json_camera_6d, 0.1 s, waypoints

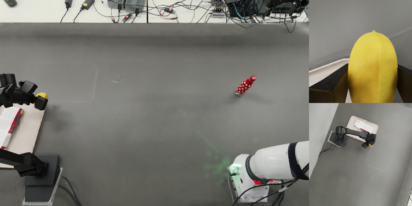R -619 -21 1016, 12 2 99, 92 37 -12, 42. Camera 1032, 1 -40 -92
{"arm": {"position": [-0.619, -0.021, 1.016], "rotation": [0.368, -0.930, -0.021, 0.922, 0.368, -0.118], "gripper": 0.042}}

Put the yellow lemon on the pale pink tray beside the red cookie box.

{"arm": {"position": [-0.686, 0.073, 0.993], "rotation": [0.211, -0.977, -0.022, 0.975, 0.212, -0.060], "gripper": 0.037}}
